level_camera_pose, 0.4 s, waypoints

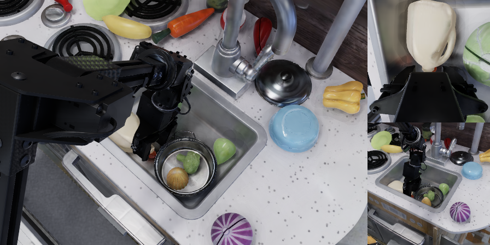R -52 579 251, -26 92 -30, 60 40 69, 39. Camera 550, 0 89 45, 100 0 0
R487645313474592470560540569039

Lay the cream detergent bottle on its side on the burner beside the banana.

R487646312474591469559541570022
